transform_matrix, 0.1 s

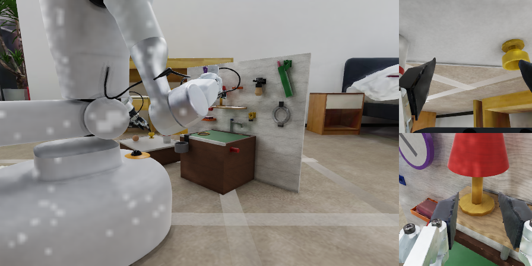R 574 32 422, 78 60 -17, 61 -79 0, 36. L 432 588 194, 63 7 -77, -12 99 0, 79. Camera -212 -768 448, 62 76 -18, 77 -63 0
right matrix: 0.138 0.608 0.782 0.574 0.103 -0.794 0.599 0.032 0.985 -0.002 -0.172 0.422; gripper: 0.036
left matrix: -0.767 -0.119 0.631 0.432 -0.092 0.993 0.075 0.588 -0.636 -0.001 -0.772 0.194; gripper: 0.079

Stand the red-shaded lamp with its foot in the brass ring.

right matrix: 0.137 0.607 0.783 0.574 0.104 -0.795 0.598 0.032 0.985 0.000 -0.172 0.422; gripper: 0.037
left matrix: -0.758 -0.126 0.640 0.435 -0.097 0.992 0.081 0.597 -0.645 -0.001 -0.764 0.196
